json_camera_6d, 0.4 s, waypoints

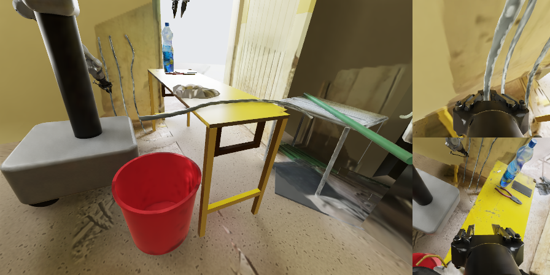R -125 -546 764, -29 57 77, 63 -49 60, 41. L -790 -368 1414, -10 40 91, 98 -11 15, 13. Camera 199, 7 -88 -47
{"right": {"position": [-0.125, -0.546, 0.764], "rotation": [-0.719, -0.662, 0.212, 0.630, -0.493, 0.600], "gripper": 0.041}, "left": {"position": [-0.790, -0.368, 1.414], "rotation": [-0.160, -0.911, 0.379, 0.982, -0.110, 0.150], "gripper": 0.013}}

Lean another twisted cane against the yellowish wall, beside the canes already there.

{"right": {"position": [-0.096, -0.511, 0.742], "rotation": [-0.809, -0.542, 0.226, 0.543, -0.543, 0.641], "gripper": 0.041}, "left": {"position": [-0.818, -0.346, 1.448], "rotation": [-0.166, -0.899, 0.405, 0.981, -0.106, 0.165], "gripper": 0.000}}
